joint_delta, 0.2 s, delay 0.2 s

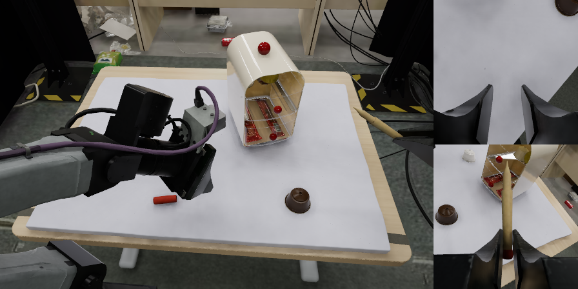R joints -11 52 17 21 -71 -35, 256 -203 174, 49 87 -8, 82 -44 36, 11. L joints -27 60 27 -11 20 11, 218 140 76, 45 -61 -66, -76 -65 9, 36. Camera -116 73 557, 66 7 -75, 8 -100 -3

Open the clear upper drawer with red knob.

R415527475720420639489 L328612643515152246501
